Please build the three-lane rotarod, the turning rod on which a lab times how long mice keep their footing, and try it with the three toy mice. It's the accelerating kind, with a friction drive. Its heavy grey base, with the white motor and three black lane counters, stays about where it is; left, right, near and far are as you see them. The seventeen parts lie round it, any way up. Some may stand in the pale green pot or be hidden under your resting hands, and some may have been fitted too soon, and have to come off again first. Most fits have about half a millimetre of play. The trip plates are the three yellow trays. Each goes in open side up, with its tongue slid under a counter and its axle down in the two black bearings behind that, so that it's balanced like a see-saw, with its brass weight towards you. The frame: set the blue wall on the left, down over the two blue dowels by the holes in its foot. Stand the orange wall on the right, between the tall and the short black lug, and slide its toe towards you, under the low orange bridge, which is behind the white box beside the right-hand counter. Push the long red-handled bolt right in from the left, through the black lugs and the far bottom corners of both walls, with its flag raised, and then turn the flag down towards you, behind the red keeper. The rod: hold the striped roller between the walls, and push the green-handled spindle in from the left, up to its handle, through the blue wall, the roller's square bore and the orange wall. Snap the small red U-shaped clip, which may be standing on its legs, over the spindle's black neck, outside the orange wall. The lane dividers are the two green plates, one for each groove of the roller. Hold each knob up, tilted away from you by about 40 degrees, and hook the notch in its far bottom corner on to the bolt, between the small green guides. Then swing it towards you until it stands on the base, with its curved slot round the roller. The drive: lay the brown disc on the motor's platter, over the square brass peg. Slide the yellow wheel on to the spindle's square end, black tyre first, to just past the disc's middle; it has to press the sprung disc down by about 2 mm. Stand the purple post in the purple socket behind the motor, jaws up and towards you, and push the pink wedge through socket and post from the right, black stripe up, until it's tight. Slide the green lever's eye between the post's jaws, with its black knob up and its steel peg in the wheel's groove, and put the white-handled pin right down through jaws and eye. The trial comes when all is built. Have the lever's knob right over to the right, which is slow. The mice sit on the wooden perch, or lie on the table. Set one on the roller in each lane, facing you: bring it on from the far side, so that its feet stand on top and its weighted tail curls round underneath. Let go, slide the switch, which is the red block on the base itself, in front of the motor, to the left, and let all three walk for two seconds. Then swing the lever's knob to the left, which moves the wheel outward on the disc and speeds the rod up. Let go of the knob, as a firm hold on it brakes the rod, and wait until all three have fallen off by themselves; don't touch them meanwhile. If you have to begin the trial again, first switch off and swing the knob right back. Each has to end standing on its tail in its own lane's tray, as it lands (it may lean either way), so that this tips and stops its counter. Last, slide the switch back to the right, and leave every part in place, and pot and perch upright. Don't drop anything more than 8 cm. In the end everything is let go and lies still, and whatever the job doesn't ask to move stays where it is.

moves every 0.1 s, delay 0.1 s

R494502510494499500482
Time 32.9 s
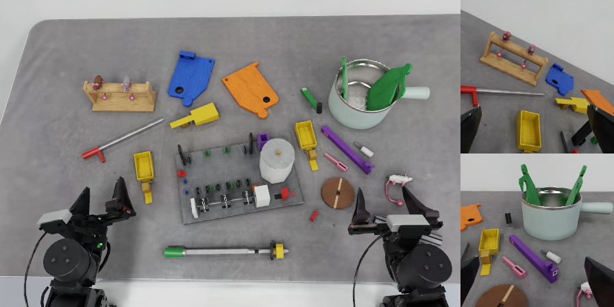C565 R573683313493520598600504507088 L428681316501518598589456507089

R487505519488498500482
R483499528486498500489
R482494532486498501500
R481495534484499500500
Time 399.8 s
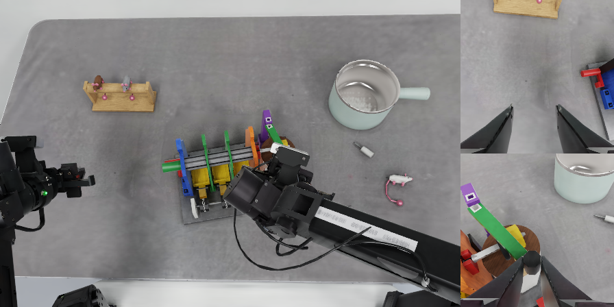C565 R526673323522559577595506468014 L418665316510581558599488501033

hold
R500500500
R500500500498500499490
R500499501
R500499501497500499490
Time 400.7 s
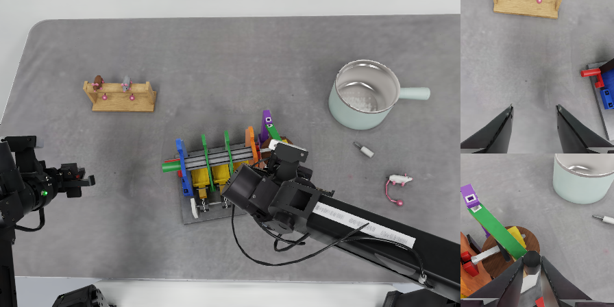C565 R526672324523561576595504468014 L418665316510581558599488501033

R500498501497500500490
R500499501
R499499502
R499499503
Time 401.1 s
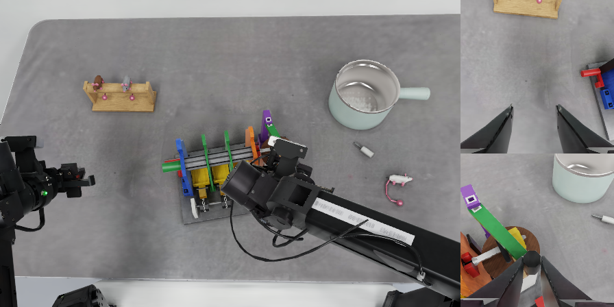C565 R526672324524562574595503468014 L418665316510581558599488501033

R499499503499499500490
R499499503498499500490
R498499503
R498499503
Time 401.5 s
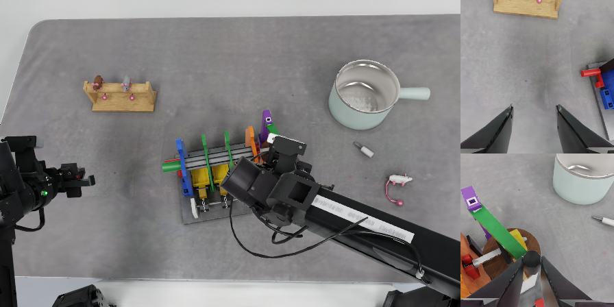C565 R526671325524563574595502468014 L418665316510581558599488501033

R498499503
R498499504499500500490
R498499504
R499499502
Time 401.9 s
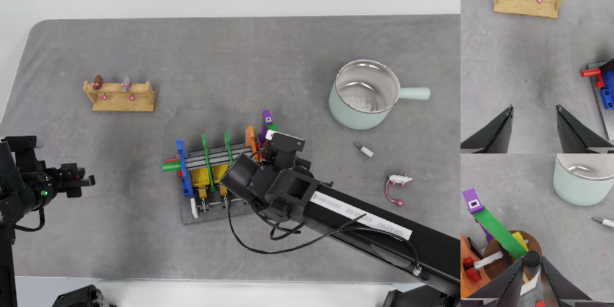C565 R526671326524563574595501468014 L418665316510581558599488501033

hold
hold
hold
hold
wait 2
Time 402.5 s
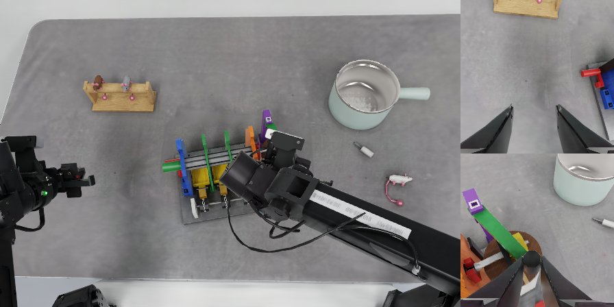C565 R526671327524564573595500468014 L418665316510581558599488501033

hold
R499500501500500501516
R499500501500500501516
R499500501500500500513
hold
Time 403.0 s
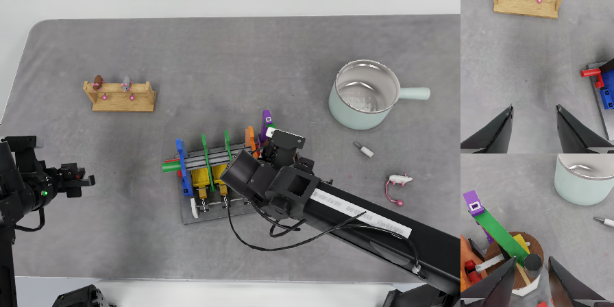C565 R525671327524564573595502468027 L418665316510581558599488501033

hold
hold
hold
R499495494
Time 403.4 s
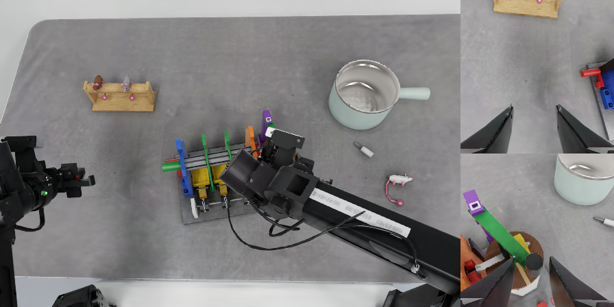C565 R525671327524564573595501468028 L418665316510581558599488501033

R497490488
R497487485
R498487485
R510486485499496500500
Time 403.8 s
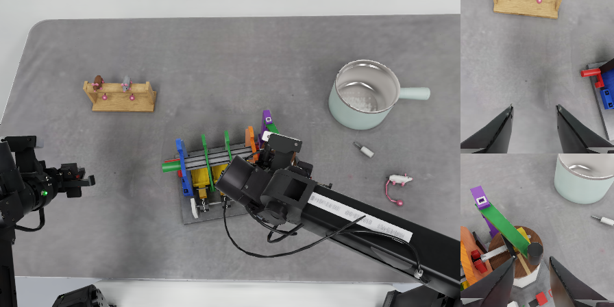C565 R524668323524565573595500469028 L418665316510581558599488501033

R522485485497491499500
R531491495496487499515
R534500505495486498515
R530504510495486499509
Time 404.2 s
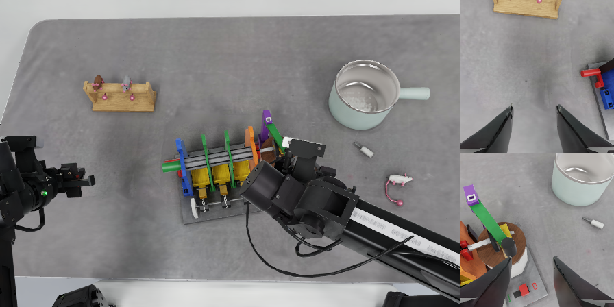C565 R533664319516567573598499479038 L418665316510581558599488501033

R527503512496485499500
R528504515496485499500
R527504515497485499500
R526506516497484500500
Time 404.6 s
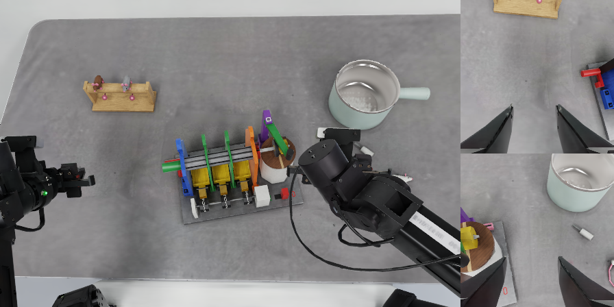C565 R546665324507571570600496494042 L418665316510581558599488501033

R526507516497484500500
R525507517497484500500
R524509516497483500500
R524511517497483500500
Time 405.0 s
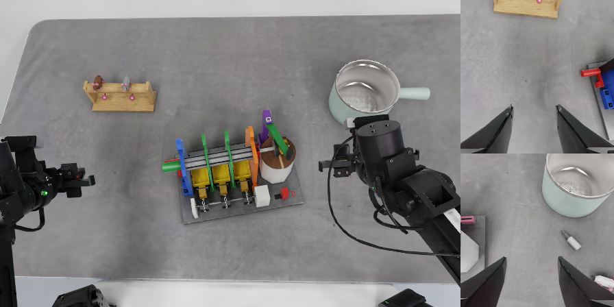C565 R559669330497576565599495510042 L418665316510581558599488501033

R523512516497483500500
R522515516498483500500
R522517516499483500500
R520516516499484501500
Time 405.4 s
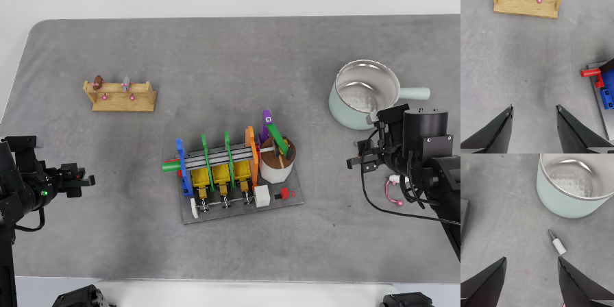C565 R570676335487580559596496527042 L418665316510581558599488501033

R518520514499484501500
R517522513499484500500
R516523513499484500500
R513525512499484500500
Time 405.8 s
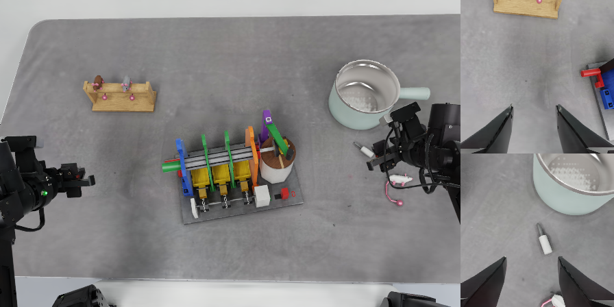C565 R579686339479584550590497543042 L418665316510581558599488501033

R510525510500485501500
R507522508500487501500
R505516507501490501500
R501512506501491501500
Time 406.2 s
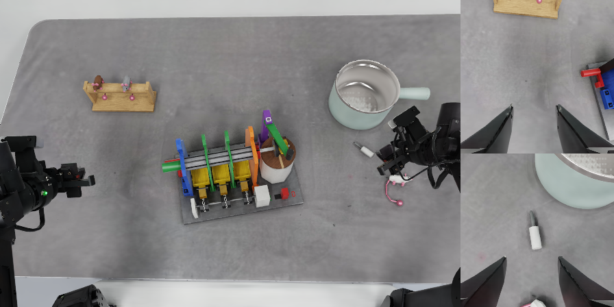C565 R584696342472586543583499556042 L418665316510581558599488501033

R499511505501493502500
R498509504501494502500
R498507503501495502500
R498506503501496502500
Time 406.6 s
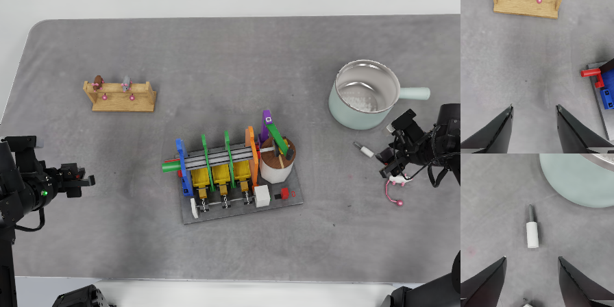C565 R586701343470587539578499562042 L418665316510581558599488501033

R498505503501496502500
R498505503501496502500
R498505503501496503500
R497503503502497503500
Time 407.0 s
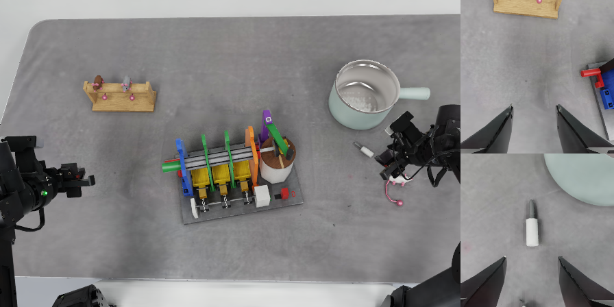C565 R586704343469588537576500565042 L418665316510581558599488501033

R497500503502498503500
R496498503502499502500
R496498502
R496498502
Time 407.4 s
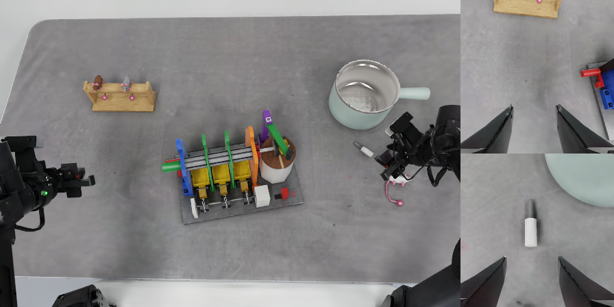C565 R586705343468587537575499566042 L418665316510581558599488501033

R497499501
R497499501
R498499500
hold
hold
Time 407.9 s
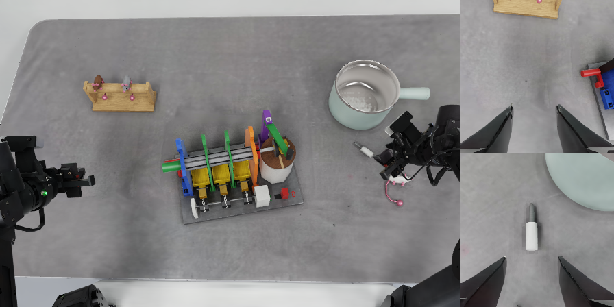C565 R586705344467586538575500567042 L418665316510581558599488501033

hold
hold
R497507504500500501485
R494514506500499501485
R494514506500499500490
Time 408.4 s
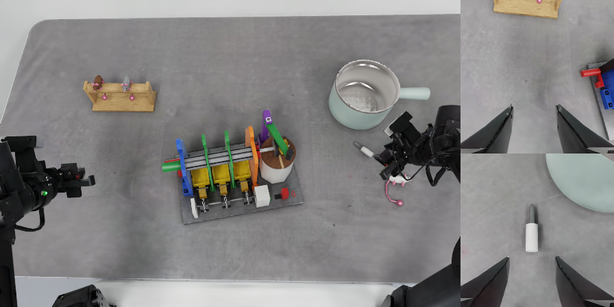C565 R585706344466586538574500567033 L418665316510581558599488501033

R495512505
R497510506
R497511505
R499507503
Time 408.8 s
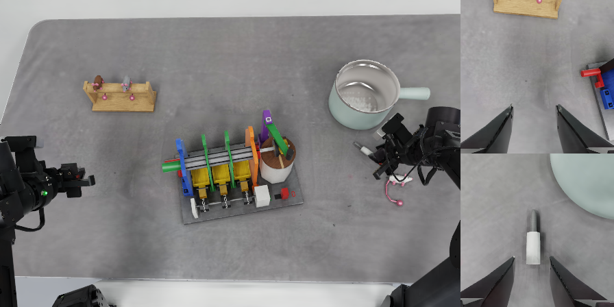C565 R583710346465586538573500568028 L418665316510581558599488501033

R499506502
R499507503
R499508502
R500507502
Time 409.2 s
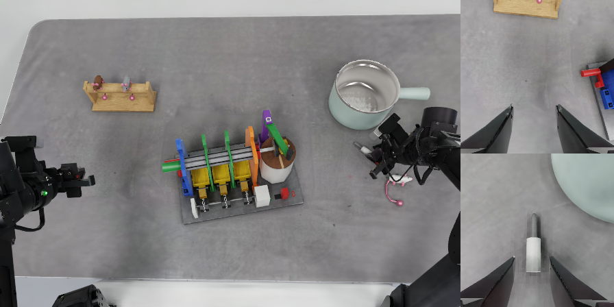C565 R582712347465586538573500568028 L418665316510581558599488501033

R500506502
R500506502
R501505501
R501504500
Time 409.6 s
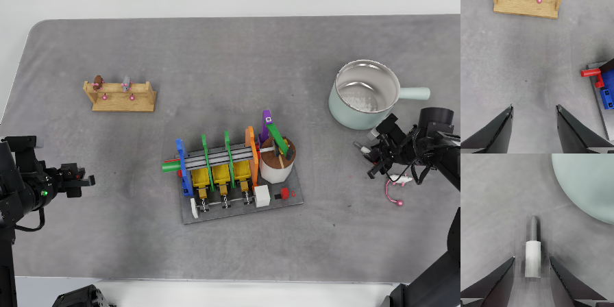C565 R581713348465586538573500568028 L418665316510581558599488501033

R501503500
R501503500499501499473
R502503500499501499473
R502503500499501499486
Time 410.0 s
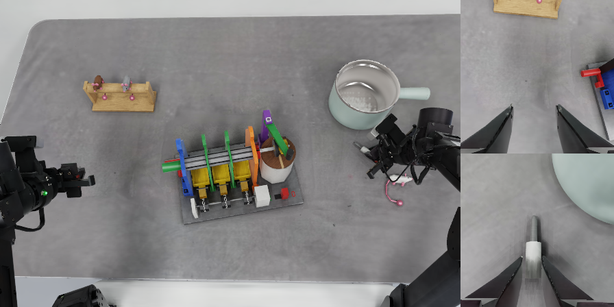C565 R581714348465586538574500568014 L418665316510581558599488501033

R502503500499501499489
R502502500499500499489
R502502499499500499489
R501502498
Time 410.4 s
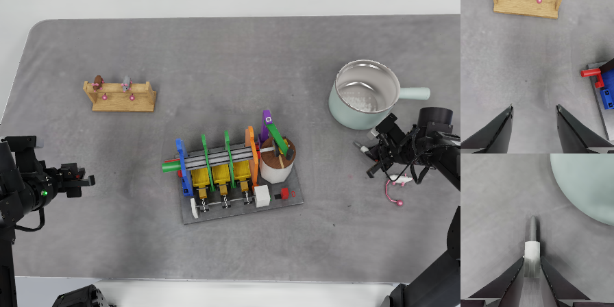C565 R581714348465585538574500568012 L418665316510581558599488501033

R501502498
R501502498
R501502498
R501502499
R501501499
R501501498
R501502498
R500491499
R500480500
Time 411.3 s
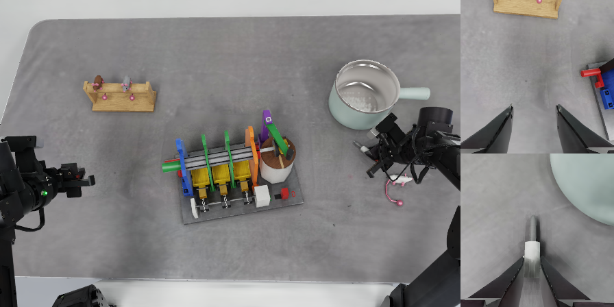C565 R581714348465586538574501567012 L418665316510581558599488501033

R497471501502494495490
R491465504506488491490
R486464505507484488490
R482466504506483488490
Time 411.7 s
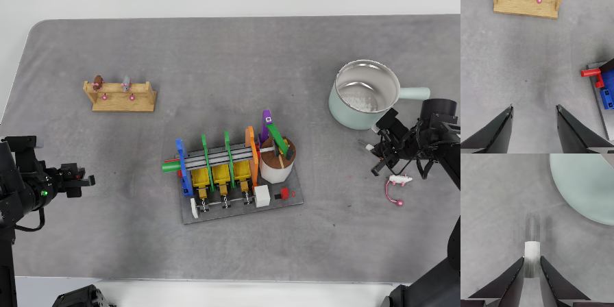C565 R582706347472590535570494572012 L418665316510581558599488501033

R481468503506483488490
R480470503506482488490
R479470503506483487490
R478470503506483488490
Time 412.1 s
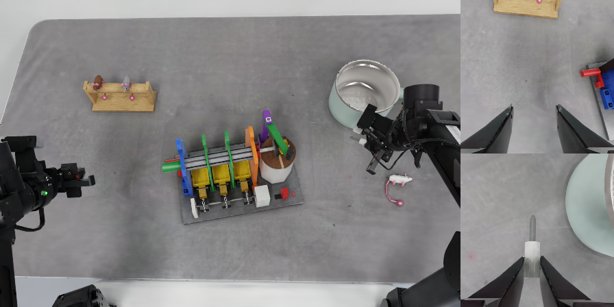C565 R575697347482593532550481584012 L418665316510581558599488501033

R477471503506483488490
R476472503506483488490
R476472503506483488490
R476472503506484488490
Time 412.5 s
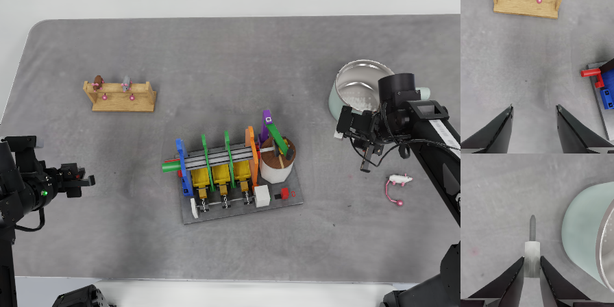C565 R567689348493594533527470591012 L418665316510581558599488501033

R476472503505484488490
R476473502505484488490
R475474502505483489490
R475476501505483488490
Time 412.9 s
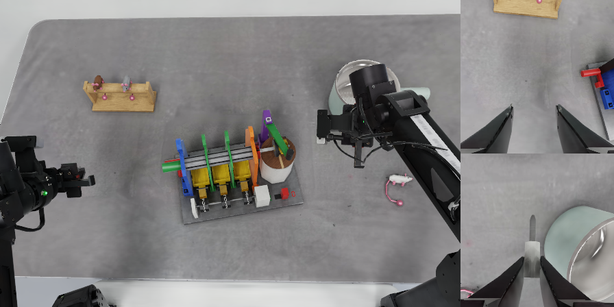C565 R559681348503593536503463593012 L418665316510581558599488501033

R474476502505483488490
R475476502504484488490
R474477501504484489490
R475477500504484489490
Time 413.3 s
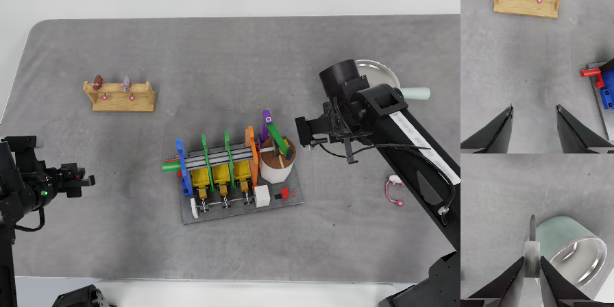C565 R551674349513590541478462590012 L418665316510581558599488501033

R474478501504483488490
R474478501504483488490
R474478501504484488490
R474478500504484488490
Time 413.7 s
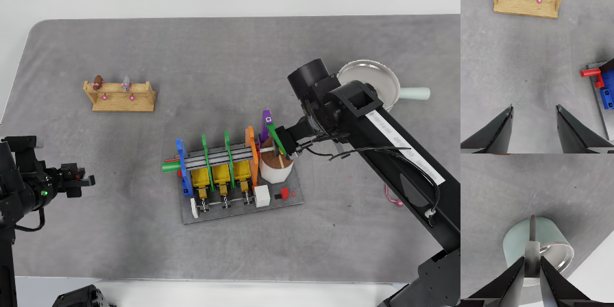C565 R542667349520586548454465582012 L418665316510581558599488501033

R474478500503484488490
R474479500503484488490
R474480500503484488490
R473481499503483488490
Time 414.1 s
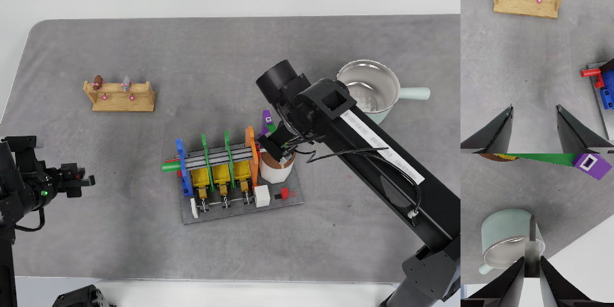C565 R533661349526580555433473570012 L418665316510581558599488501033

R473481499503483488490
R473482500503484487490
R472485500503484487490
R474489499503485489490
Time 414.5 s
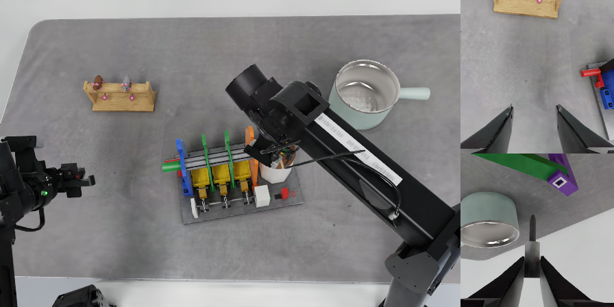C565 R523656349528573563417485554012 L418665316510581558599488501033

R481491499502489493490
R485497501502491495490
R487502501502491495490
R489505501502492495490
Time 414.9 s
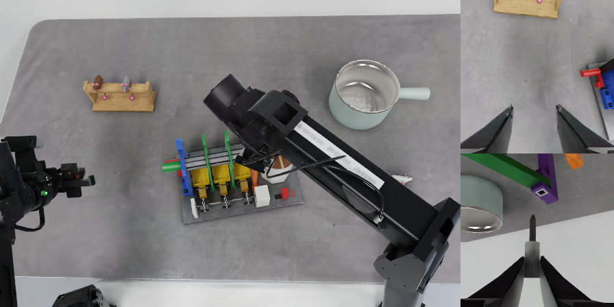C565 R517655348528568568409496542012 L418665316510581558599488501033

R490502501502493497490
R491499500502494499490
R493499500501496501490
R495500500501498502490
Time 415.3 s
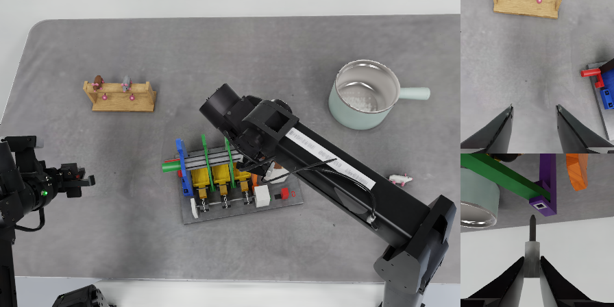C565 R515659349529565570407503536012 L418665316510581558599488501033

R496501500501498503490
R496500500501498503490
R496496500501499504490
R496495499500499504490
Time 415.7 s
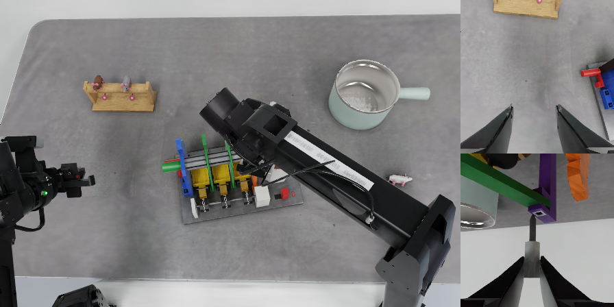C565 R515661349529565571406503535012 L418665316510581558599488501033

R496495499500499504490
R496496499500498503490
R496495499500498503490
R496496499500499503490
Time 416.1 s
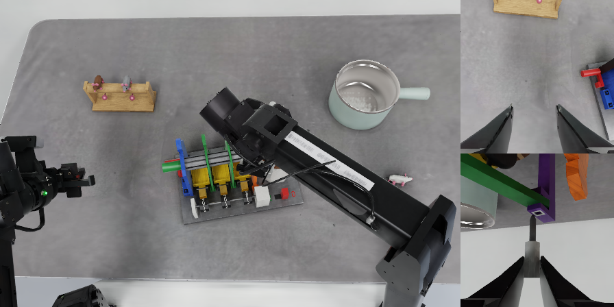C565 R515660349528565571406502535012 L418665316510581558599488501033

R497498500
R498498500
R499500500
R500500500
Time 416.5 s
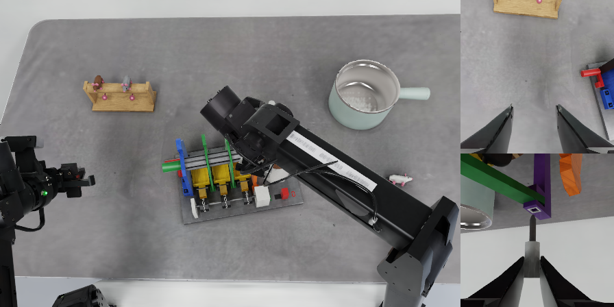C565 R514660349526565571406500534012 L418665316510581558599488501033

hold
R500500500
R499501500
R499501499
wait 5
R500502500
R500502500
R499502500
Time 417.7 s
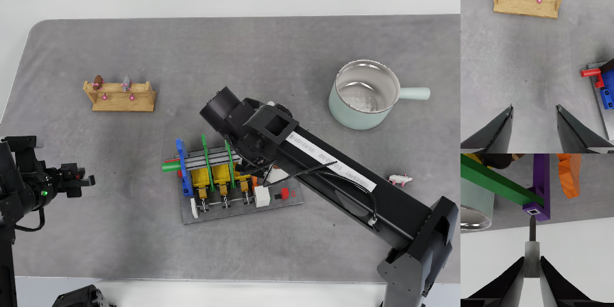C565 R514660349526565571406501534012 L418665316510581558599488501033

R499502500
R500503500
R500504500
R500503500
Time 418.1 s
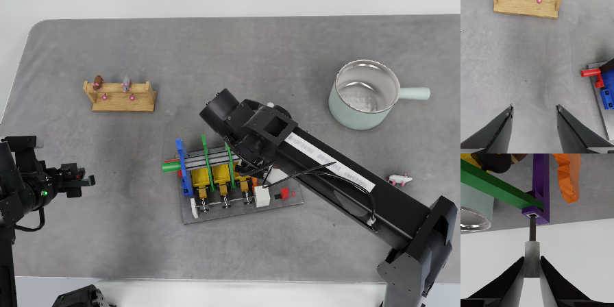C565 R514661348526566571406501534012 L418665316510581558599488501033

R500502500
R500502501
R501502500
R501503500
